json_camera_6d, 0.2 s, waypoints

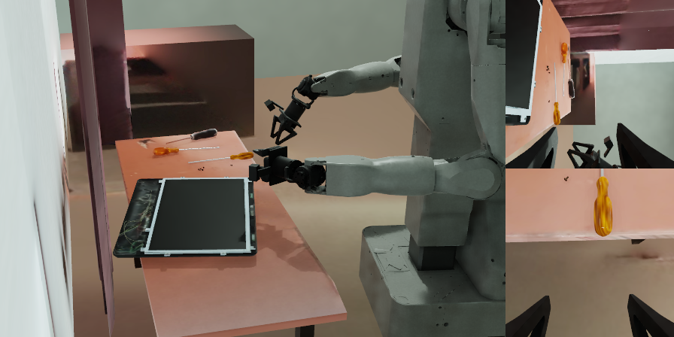R 82 -107 2275, -55 81 21, -21 -38 90, 63. L 14 -27 1865, -66 -22 72, -2 -95 -31, 48. Base. Camera 877, 0 -92 -39
{"right": {"position": [0.082, -0.107, 2.275], "rotation": [-0.808, -0.454, -0.376, -0.205, -0.381, 0.901], "gripper": 0.063}, "left": {"position": [0.014, -0.027, 1.865], "rotation": [-0.750, 0.215, -0.625, -0.016, -0.951, -0.308], "gripper": 0.048}, "base": [0.000, 0.000, 0.000]}

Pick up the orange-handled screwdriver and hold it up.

{"right": {"position": [0.082, -0.107, 2.275], "rotation": [-0.808, -0.454, -0.376, -0.205, -0.381, 0.901], "gripper": 0.064}, "left": {"position": [0.014, -0.027, 1.865], "rotation": [-0.749, 0.215, -0.627, -0.015, -0.951, -0.307], "gripper": 0.049}, "base": [0.010, 0.000, 0.000]}
